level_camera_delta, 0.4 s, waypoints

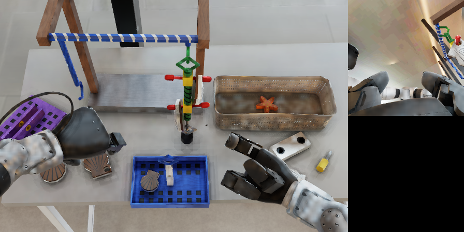R 87 539 287, -56 -83 0, -43 29 86, 46, tips -23 71 126, -21 125 117, -53 60 57. L -168 657 347, -8 97 24, 95 0 32, 51, tips 5 52 129, 5 112 133, 42 40 58. Camera 702, -2 83 55, 100 2 0

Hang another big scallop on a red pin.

R500500500500500500506i500499500m500500500 L500535501500499500517t501495500i501505500
